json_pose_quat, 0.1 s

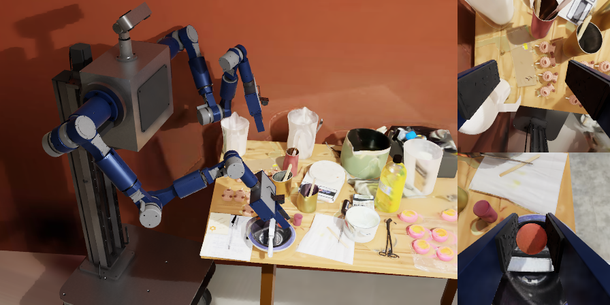R 589 -86 91, 57 16 -81, 26 -97 -1, 28. L 384 274 227, 24 10 -96, 38 -93 0, 74. Camera 872 -1410 1286, -28 78 -56, 94 34 0
{"right": {"position": [0.589, -0.086, 0.091], "rotation": [0.043, -0.942, -0.125, -0.307], "gripper": 0.028}, "left": {"position": [0.384, 0.274, 0.227], "rotation": [0.028, -0.973, -0.190, -0.130], "gripper": 0.074}}

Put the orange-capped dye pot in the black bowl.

{"right": {"position": [0.590, -0.089, 0.065], "rotation": [0.043, -0.942, -0.127, -0.307], "gripper": 0.016}, "left": {"gripper": 0.073}}
